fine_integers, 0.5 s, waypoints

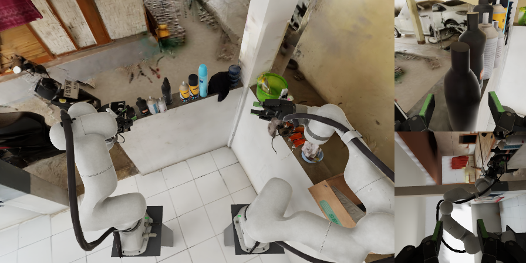R 425 -292 396, 21 98 0, 0 0 -100, 56. L 641 391 57, 72 -66 -21, -68 -73 0, 82. Camera -138 -30 1186, 49 0 -87, -2 -100 -1
42469,-29168,39561,-15669,1637,-1691,5560,64117,39055,5726,19927,-7829,16126,8222

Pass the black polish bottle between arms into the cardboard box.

42479,-29172,39546,-15668,1636,-1694,5525,64132,39066,5733,19929,-7840,16118,3703
